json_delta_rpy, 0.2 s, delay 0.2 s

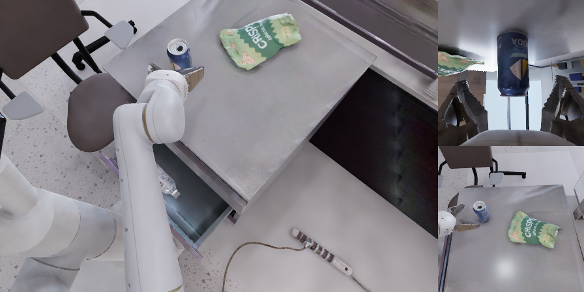R 489 52 98, 67 52 -53, -61 79 1, 119. Camera 230 -327 676, 27 24 -93, 67 -74 0

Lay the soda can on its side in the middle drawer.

{"arm": {"position": {"x": 14.6, "y": 12.5, "z": -11.6}, "rotation": {"roll": -0.2, "pitch": -0.2, "yaw": -0.1}, "grip": 0.56}}
